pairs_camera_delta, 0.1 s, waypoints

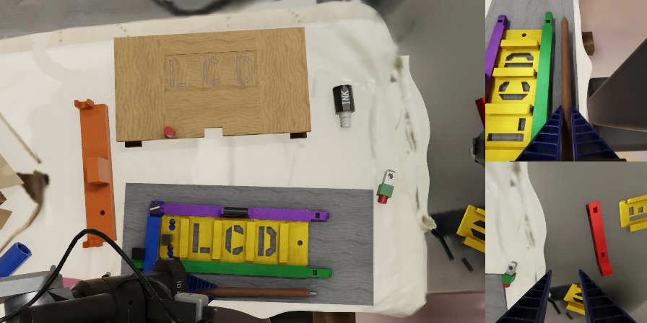R 372 -17 659, 0 -8 100, 100 -3 -1, 40. L -50 214 712, 72 8 69, -2 100 -10, 14. Camera 749, 3 -10 -100

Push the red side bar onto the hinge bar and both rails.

R: position x=+35 y=-14 z=+18 rotation rx=-0.8 ry=+0.1 rz=-5.2 grip=+1 | L: position x=+1 y=+0 z=+0 rotation rx=+0.0 ry=-0.1 rz=-0.6 grip=-14
